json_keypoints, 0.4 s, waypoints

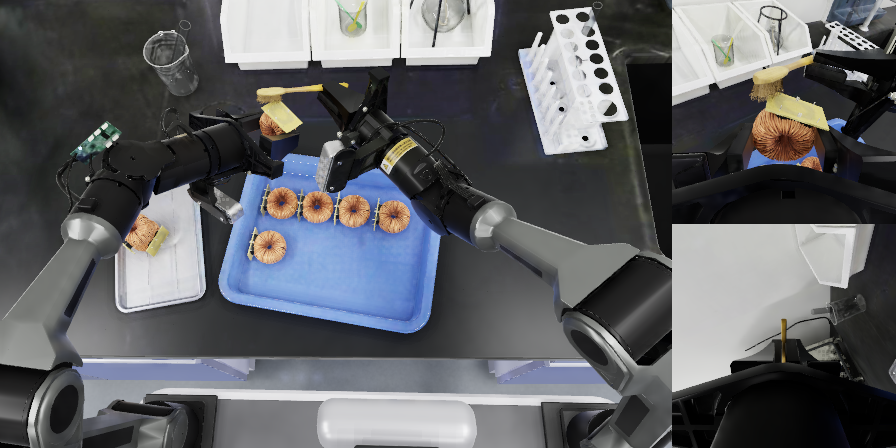R 431 61 243, 76 65 -4, -27 26 -93, 4. L 387 141 223, 60 -59 -55, -59 -78 19, 53. Camera 2 4 856, 36 7 -93, 2 -100 -7
{"right": {"points": [340.6, -17.1, 248.1, 434.5, 58.4, 254.2, 428.0, 64.5, 232.3]}, "left": {"points": [315.3, 211.1, 288.9, 365.3, 112.3, 230.0, 408.5, 169.1, 216.3]}}

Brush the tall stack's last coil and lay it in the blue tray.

{"right": {"points": [332.2, -21.9, 233.5, 425.6, 54.1, 237.1, 420.1, 59.1, 218.5]}, "left": {"points": [315.5, 211.5, 288.3, 377.5, 128.6, 225.6, 396.6, 153.7, 219.5]}}
